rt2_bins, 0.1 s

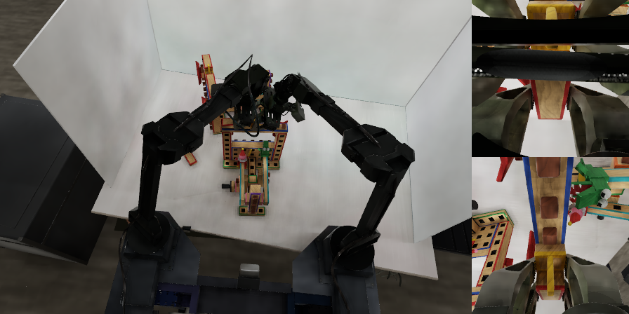R 372 4 239, -3 47 -88, -100 -4 1, 30. L 370 62 244, -3 27 -96, -100 -5 2, 31. Camera -197 31 996, 50 3 -87, 7 -100 1

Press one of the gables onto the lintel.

0 128 128 128 128 128 128 255 128 129 128 128 127 125 255
